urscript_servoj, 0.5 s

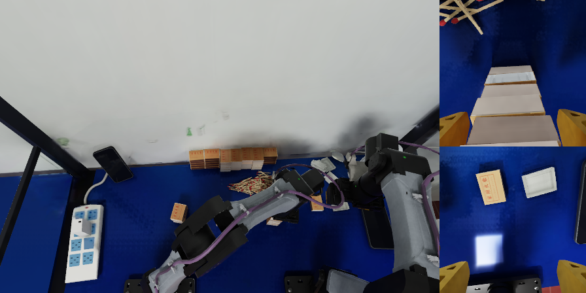R joints -18 80 68 -79 0 -8, 212 -296 154, -1 0 -100, -17 -99 0, 65. L joints -59 122 95 -62 0 -49, 208 -119 46, -1 0 -100, -18 -98 0, 64. Camera 23 53 846, 47 0 -88, -2 -100 -1
servoj([-0.3100, 1.3961, 1.1858, -1.3704, -0.0025, -0.1378]) # right
rq_move(76) # right
servoj([-1.0295, 2.1352, 1.6513, -1.0859, 0.0043, -0.8514]) # left
rq_move(81) # left

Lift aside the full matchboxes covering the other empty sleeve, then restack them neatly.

rq_move(75) # right
rq_move(122) # left
